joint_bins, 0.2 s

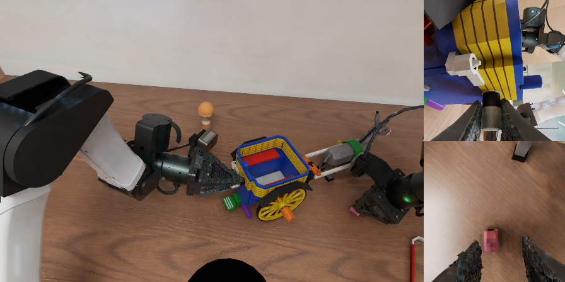R joints -20 104 56 -29 -20 -65, 342 -319 38, 32 24 -92, 71 -70 7, 35. L joints -17 120 46 51 74 -56, 319 -22 106, -6 -99 -12, -21 -10 97, 15. Camera -25 2 567, 70 4 -71, 9 -100 3

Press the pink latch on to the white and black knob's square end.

128 130 128 129 128 128 98 128 128 128 128 128 128 25
